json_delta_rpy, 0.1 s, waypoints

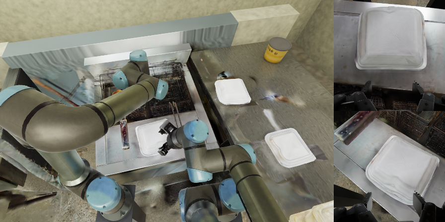R 227 13 163, 27 35 -90, 79 -61 0, 69. L 449 111 139, -21 -7 -98, -30 95 0, 69. Camera -150 -7 982, 57 2 -82, 1 -100 -1

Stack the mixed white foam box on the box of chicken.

{"right": {"position": {"x": -4.5, "y": 13.8, "z": -23.9}, "rotation": {"roll": -1.5, "pitch": 1.2, "yaw": -3.9}, "grip": 0.77}, "left": {"position": {"x": -1.7, "y": -1.9, "z": -19.2}, "rotation": {"roll": 0.4, "pitch": -0.2, "yaw": 0.0}}}
